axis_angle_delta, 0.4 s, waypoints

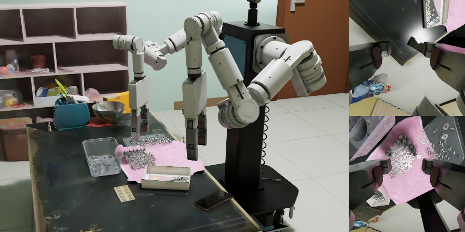R 506 -130 111, 0 0 -100, -66 -75 1, 101. L 445 430 261, -7 -3 -100, -65 -75 7, 102. Camera 986 1676 887, -32 -88 -34, -94 34 0

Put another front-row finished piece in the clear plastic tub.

right position: -3.2 -0.9 -0.5; rotation: 0.01 0.00 -1.00 41.0
left position: -0.2 -0.2 -0.2; rotation: -0.27 0.83 -0.49 0.2
